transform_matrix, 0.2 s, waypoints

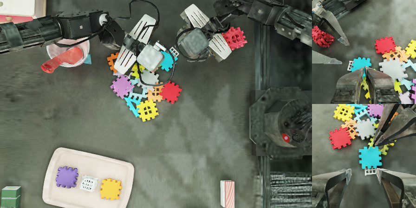R 190 -177 58, -32 41 -85, 75 66 4, 44. L 169 -108 50, -22 -69 -69, -82 51 -26, 0. Camera 13 3 840, 4 -13 -99, 0 -99 13
right matrix: -0.584 0.746 -0.320 0.190 0.623 0.665 0.413 -0.177 0.521 0.042 -0.853 0.058; gripper: 0.044
left matrix: -0.535 -0.817 -0.216 0.169 -0.506 0.515 -0.692 -0.108 0.676 -0.261 -0.689 0.050; gripper: 0.000

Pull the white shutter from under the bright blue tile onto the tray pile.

right matrix: -0.567 0.741 -0.360 0.198 0.625 0.671 0.398 -0.179 0.537 0.001 -0.844 0.044
left matrix: -0.531 -0.824 -0.200 0.174 -0.517 0.502 -0.693 -0.110 0.671 -0.264 -0.692 0.044
